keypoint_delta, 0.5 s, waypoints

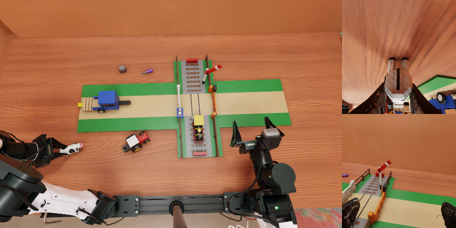R 256 612 190, -12 5 99, 99 -5 12, 96. L -403 750 125, 46 87 16, -32 -1 95, 29. Camera 795, 0 94 34, 100 0 0

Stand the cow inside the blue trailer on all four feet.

R500500500500500500500500500 L499472517500504488491504509
